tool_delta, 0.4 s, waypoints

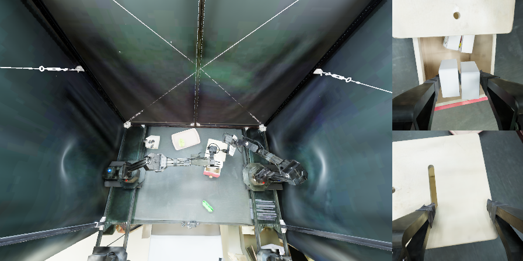R 228 1120 417, -65 72 23, 33 -1 94, 60. L 150 1115 272, 28 94 19, 95 -24 -21, 46. Camera 1241, 2 90 44, 100 -3 0

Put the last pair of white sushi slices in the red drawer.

R486495504502496499500 L489501530500501501494
